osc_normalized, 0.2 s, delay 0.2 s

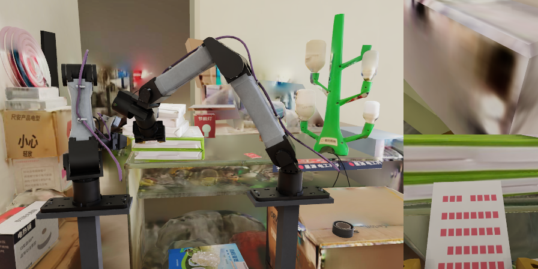R 311 114 112, 80 -8 -59, -7 -100 5, 45. L 476 220 78, 56 -82 -12, -82 -57 11, 0. Camera -711 61 315, 98 -12 -18, -12 -99 0

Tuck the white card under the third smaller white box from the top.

[0.090, 0.066, -0.079, 0.007, 0.004, -0.001, 0.10, 0.000, 0.000, 0.000, 0.006, 0.004, -0.006, 1.00]
